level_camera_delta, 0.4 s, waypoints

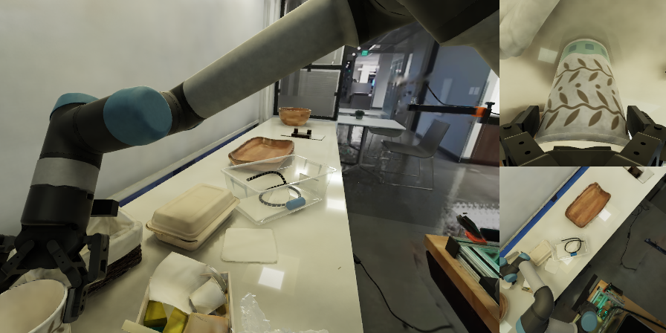R -252 284 217, 5 77 -64, 100 0 8, 80. Camera 375, 1 34 94, 100 -4 0

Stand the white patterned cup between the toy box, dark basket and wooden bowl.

R502510500500500499499
